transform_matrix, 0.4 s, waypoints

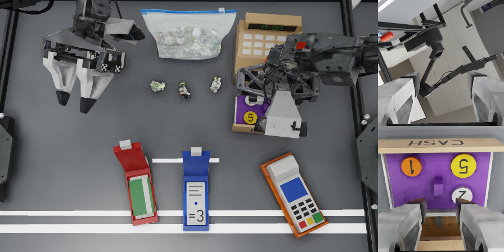R 114 -174 83, -1 1 -100, 8 100 1, 28. L 64 188 214, -88 19 -45, -38 -83 40, 48. Camera -158 -16 826, 28 1 -96, 0 -100 -1
right matrix: -0.997 0.081 -0.006 0.114 0.081 0.997 0.007 -0.174 0.007 0.006 -1.000 0.083; gripper: 0.028
left matrix: 0.296 -0.383 -0.875 0.064 -0.522 -0.832 0.187 0.188 -0.800 0.401 -0.446 0.214; gripper: 0.048

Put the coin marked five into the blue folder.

right matrix: -0.998 0.069 -0.003 0.103 0.069 0.998 -0.006 -0.152 0.002 -0.006 -1.000 0.130; gripper: 0.042
left matrix: 0.221 -0.553 -0.803 0.044 -0.678 -0.679 0.280 0.157 -0.701 0.483 -0.525 0.220; gripper: 0.049
